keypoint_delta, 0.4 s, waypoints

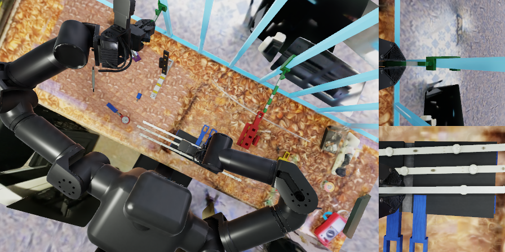R 74 968 -144, 0 100 0, 43 0 90, 11. L -143 693 364, 32 69 65, 89 1 -45, 8. Camera 996, 0 100 -2, 100 0 0

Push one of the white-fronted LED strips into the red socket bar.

R500500500505500510495500490 L498507496496493508511494501
